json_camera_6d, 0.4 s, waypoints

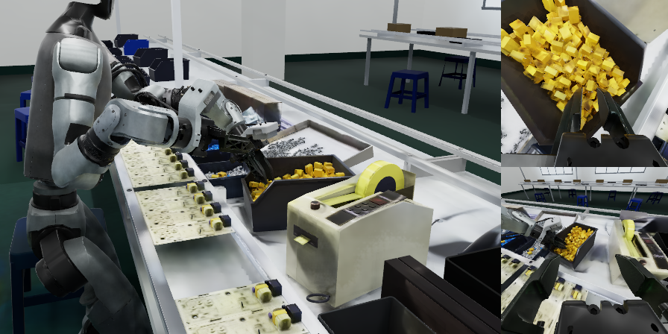R -33 -45 846, 70 8 71, 67 28 -69, 82. L 37 25 1078, 54 83 -13, -58 25 -78, 21. Camera 467, 0 -95 -33
{"right": {"position": [-0.033, -0.045, 0.846], "rotation": [0.251, -0.957, -0.147, 0.666, 0.281, -0.691], "gripper": 0.082}, "left": {"position": [0.037, 0.025, 1.078], "rotation": [0.615, -0.495, -0.614, -0.576, 0.250, -0.778], "gripper": 0.021}}

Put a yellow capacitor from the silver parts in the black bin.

{"right": {"position": [-0.033, -0.045, 0.846], "rotation": [0.250, -0.957, -0.147, 0.667, 0.280, -0.690], "gripper": 0.082}, "left": {"position": [0.005, -0.016, 1.104], "rotation": [0.524, -0.343, -0.779, -0.754, 0.237, -0.612], "gripper": 0.021}}
